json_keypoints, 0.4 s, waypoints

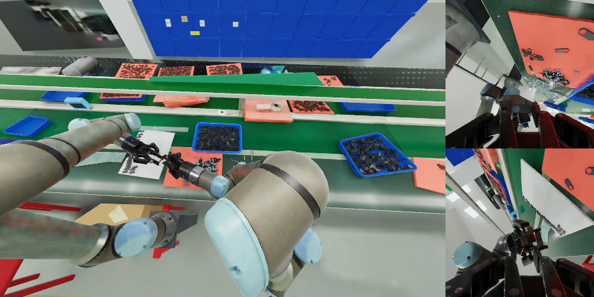R 300 268 217, 41 89 -19, -62 12 -78, 30. L 317 321 174, -40 -86 -32, 88 -26 -40, 34. Camera 95 -11 773, 44 1 -90, 2 -100 0
{"right": {"points": [250.8, 161.1, 239.4, 315.9, 264.8, 235.9, 285.0, 270.9, 197.2]}, "left": {"points": [364.3, 424.0, 213.1, 340.2, 314.0, 163.8, 292.9, 327.9, 185.1]}}

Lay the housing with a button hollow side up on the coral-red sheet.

{"right": {"points": [238.5, 142.0, 274.2, 304.6, 234.3, 228.3, 261.0, 241.3, 206.0]}, "left": {"points": [339.6, 394.2, 224.7, 313.2, 315.9, 137.1, 294.0, 318.1, 143.1]}}
